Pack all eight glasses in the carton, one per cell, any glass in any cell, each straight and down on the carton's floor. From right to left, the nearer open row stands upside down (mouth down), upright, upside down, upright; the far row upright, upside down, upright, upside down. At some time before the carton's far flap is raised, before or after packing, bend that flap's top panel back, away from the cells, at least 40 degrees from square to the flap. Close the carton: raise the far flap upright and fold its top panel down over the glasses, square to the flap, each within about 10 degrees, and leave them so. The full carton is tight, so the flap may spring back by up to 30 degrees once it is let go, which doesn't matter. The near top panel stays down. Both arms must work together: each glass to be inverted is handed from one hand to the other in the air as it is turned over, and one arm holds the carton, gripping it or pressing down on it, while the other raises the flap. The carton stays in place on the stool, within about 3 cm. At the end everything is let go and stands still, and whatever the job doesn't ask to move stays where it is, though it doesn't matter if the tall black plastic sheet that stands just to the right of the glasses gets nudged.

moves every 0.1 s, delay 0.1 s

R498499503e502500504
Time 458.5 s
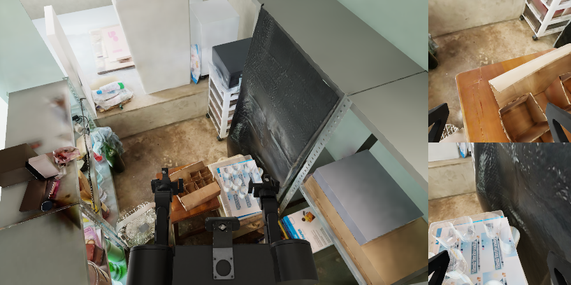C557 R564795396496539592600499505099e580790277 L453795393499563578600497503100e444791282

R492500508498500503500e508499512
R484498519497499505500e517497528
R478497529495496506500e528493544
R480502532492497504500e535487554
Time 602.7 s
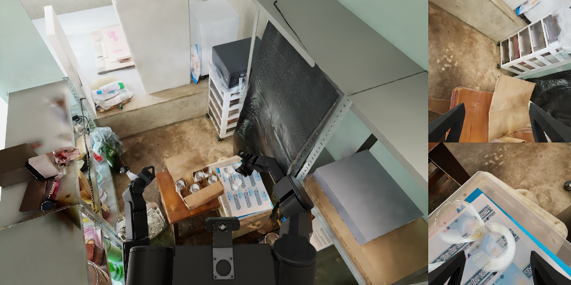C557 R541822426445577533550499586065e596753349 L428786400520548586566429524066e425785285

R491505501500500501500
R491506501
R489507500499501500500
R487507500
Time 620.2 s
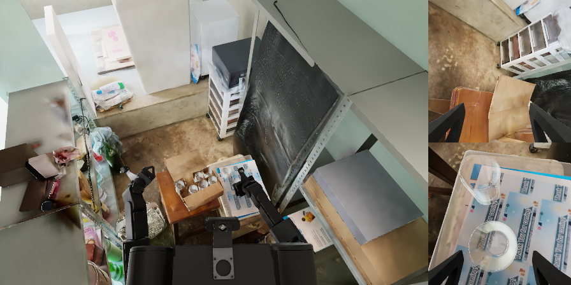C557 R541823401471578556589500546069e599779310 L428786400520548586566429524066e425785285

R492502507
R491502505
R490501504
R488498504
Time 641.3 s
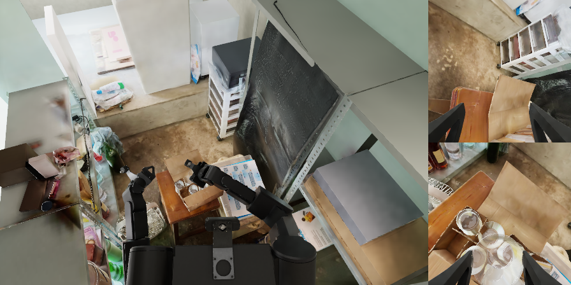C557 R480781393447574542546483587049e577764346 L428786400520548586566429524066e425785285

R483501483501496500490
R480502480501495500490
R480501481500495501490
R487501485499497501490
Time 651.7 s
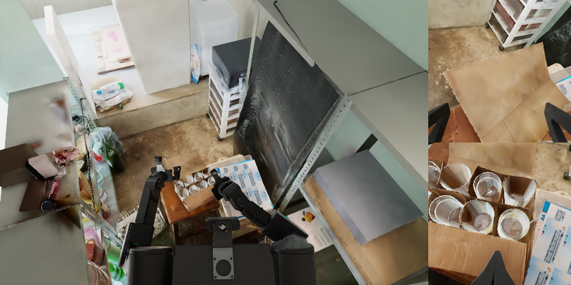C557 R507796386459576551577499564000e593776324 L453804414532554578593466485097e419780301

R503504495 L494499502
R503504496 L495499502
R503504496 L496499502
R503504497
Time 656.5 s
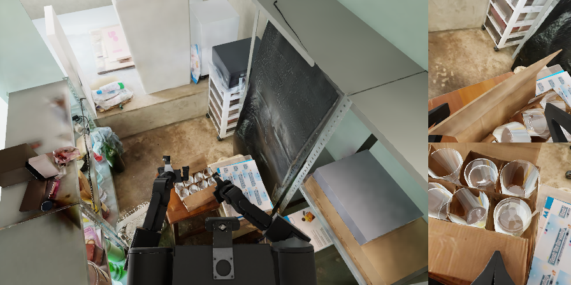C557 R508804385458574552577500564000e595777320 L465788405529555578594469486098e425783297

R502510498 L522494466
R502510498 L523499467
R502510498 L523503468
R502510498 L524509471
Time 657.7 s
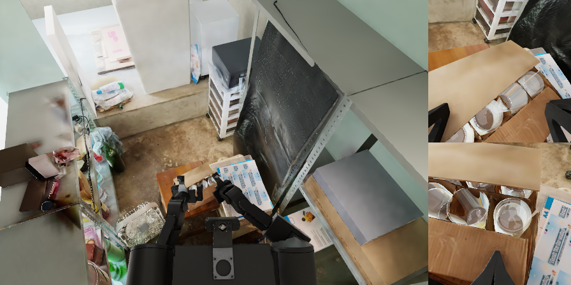C557 R508804386458574552577499564000e595777320 L482793384530553579594469485098e434789280

R502510498 L507508488
R502510498 L508509487
R502510498 L508510487
R502510498 L507511489
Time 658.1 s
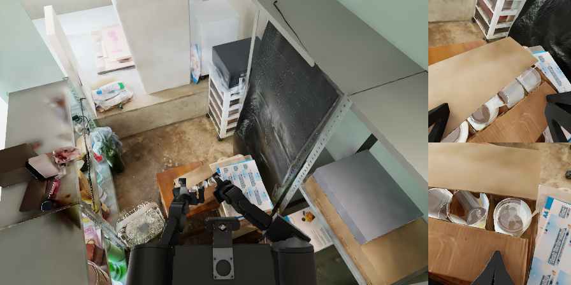C557 R508804386458574552577499564000e595777320 L483794382530553579594469485098e435789278

R502510498 L505513491
R502510498 L504512492
R502510498 L503512492497501500500
R502510498 L503512492496501500500
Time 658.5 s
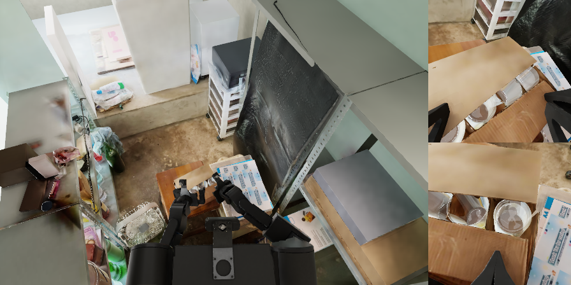C557 R508804386458574552577499564000e595777320 L484794381530552580594469484098e435789277

R502510498 L503512492496501500500
R502510498 L503512492496501500500
R502510498 L503511492497501500500
R502510498 L503511493497501500500
R502510498 L502511493497501500500
R502510498 L502510494497500500500
R502510498 L502510494497500500500
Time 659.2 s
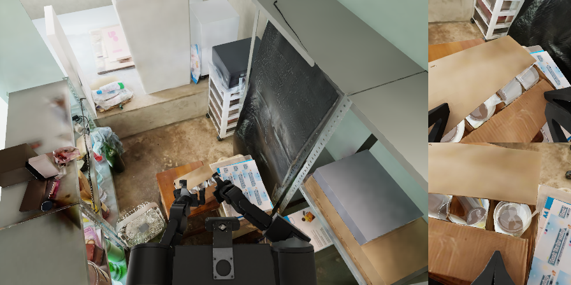C557 R508804386458574552577499564000e595777320 L484795381531552580594469484098e435789276

R502510498 L502509495497501500500
R502510498 L502509495497501500500
R502510498 L501509495
R502510498 L501509495
R502510498 L501509495
R502510498 L501509495
R502510498 L501509495
R502510498 L501509495
R502510498 L501509495
R502510498 L501509495
R502510498 L501509495
R501504499 L501503498
R500498500 L500497500
R500485500 L500484500
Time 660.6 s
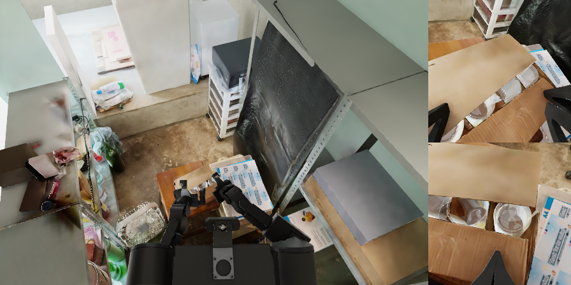C557 R509804385458575552577499564000e595777321 L484795381531553579594469484098e435789276

R499471501 L500471501
R495456503 L501456503
R494444506505499503500 L500443508506499499500
R493451511507499504500 L499450511508499498500
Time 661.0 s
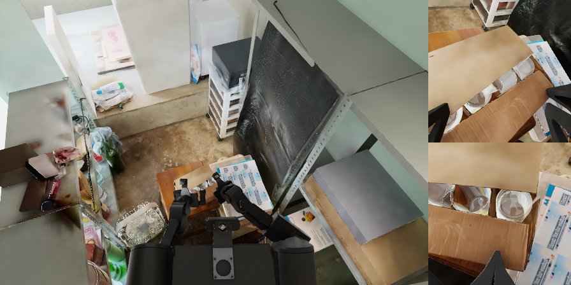C557 R510800382462580546578501563000e595776322 L485790378531560574594468487098e436789278

R493468509506499503500 L500468509508500498500
R494484504503499502500 L498484505505500500500
R494486504503499502500 L497488505503499500500
R494486504503499502500 L497488505503499500500
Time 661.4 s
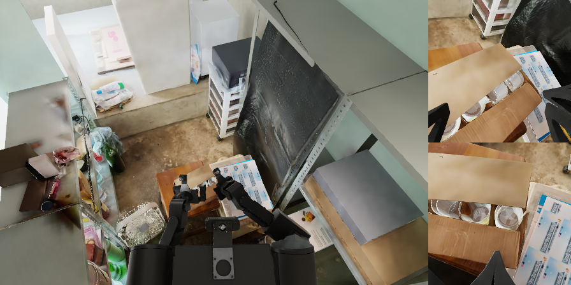C557 R510793384461578549578500563000e595775324 L485783379531557576594468485098e437789282

R494486504503499502500 L497488505504499499500
R496487504503499501500 L497488505504499500500
R497491503 L498492503
R499496501 L498495503
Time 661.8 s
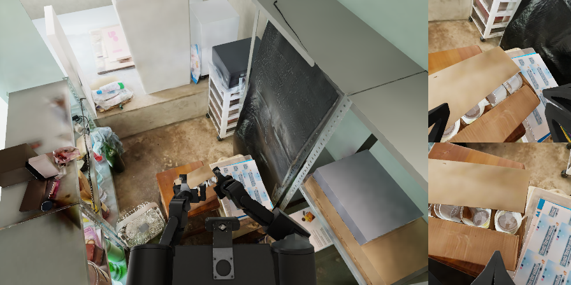C557 R510791385460577550578499563000e595774325 L485781380531555577594468485098e437789282

L498498501
L498499501
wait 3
R509495500500500500540
R516492501500500500540
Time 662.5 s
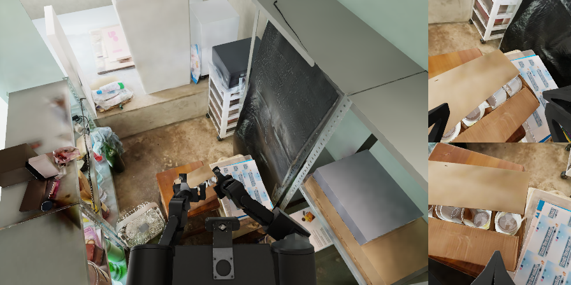C557 R509790385460577550577499563004e595774325 L485780380531555578594468485098e437789283

R520490502500500501540
R519495503500501499532
R516496502501501499518
R512496501501500500508
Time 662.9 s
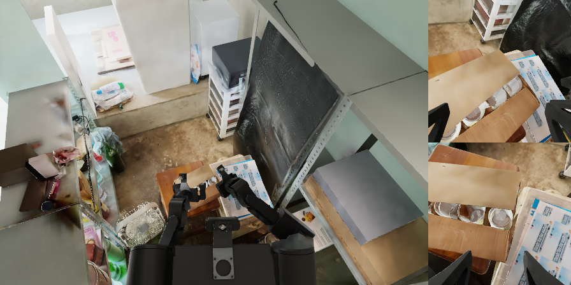C557 R514787385459576550577500564055e599772325 L485780380531555578594468485098e437789283

R515497501
R515498501e514491501
R511498500e512491502
R512497502
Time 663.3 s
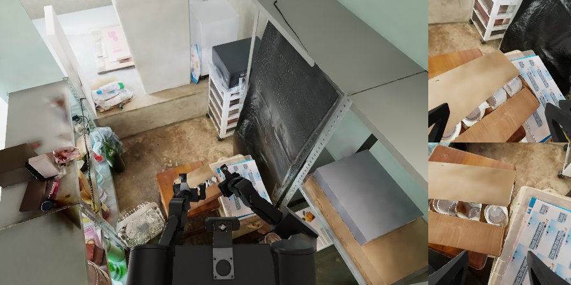C557 R518785385459576550577500563059e602771324 L485780380531555578594468485098e437789283

R509500499
R508501499
R507501499
R504502499
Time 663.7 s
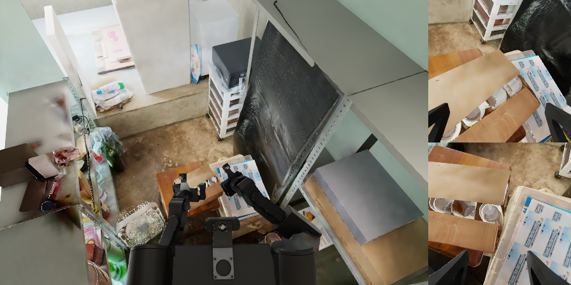C557 R520784385459576550577500563059e605769325 L485780380531555578594468485098e437789283

R504502499
R504502500
R504502499
R503502500
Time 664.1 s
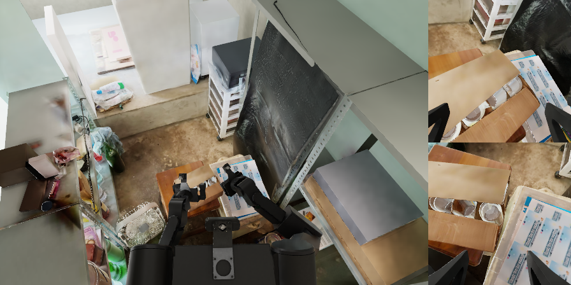C557 R520784385459576550577500563059e605769324 L485780380531555578594468485098e437789283

hold
hold
hold
hold
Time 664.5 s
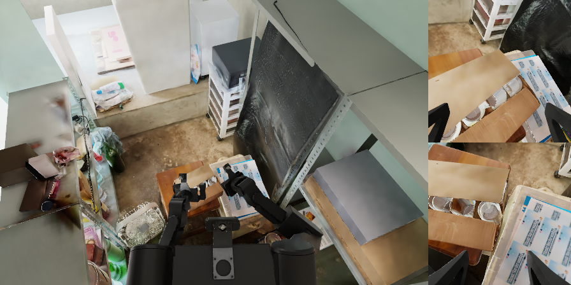C557 R521784385459576550577500563059e606769324 L485780380531555578594468485098e437789283

hold
hold
hold
hold
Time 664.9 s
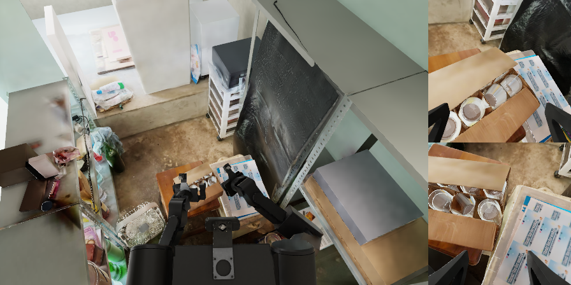C557 R521784385459576550577500563059e606769324 L485780380531555578594468485098e437789283

hold
hold
hold
hold
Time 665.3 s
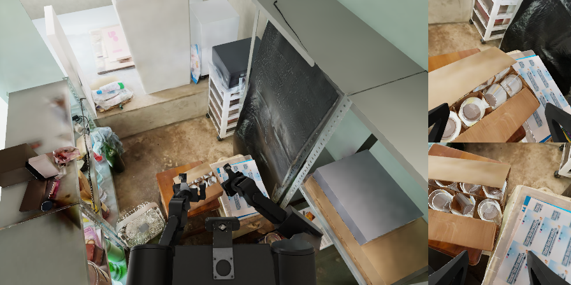C557 R521784385459576550577500563059e606769324 L485780380531555578594468485098e437789283

hold
hold
hold
hold
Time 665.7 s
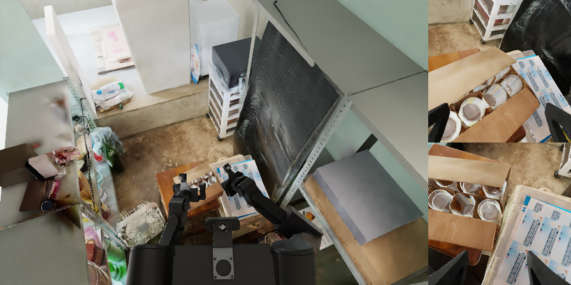C557 R521784385459576550577500563059e606769324 L485780380531555578594468485098e437789283

done
